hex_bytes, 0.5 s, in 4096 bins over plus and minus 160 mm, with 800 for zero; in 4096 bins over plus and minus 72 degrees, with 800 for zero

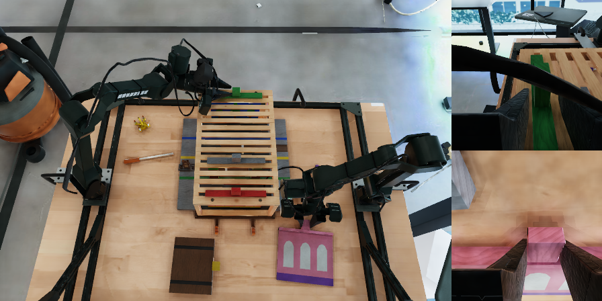R 265 1029 195, -3 89 -46, 100 -1 -9, 26. L 7 839 593, 95 31 -1, -1 0 -100, 24. Camera 1047, 0 91 41, 100 0 0

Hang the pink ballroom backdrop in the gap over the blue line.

7677FD6CA7FE7FE801FFF800800800800800800B1F
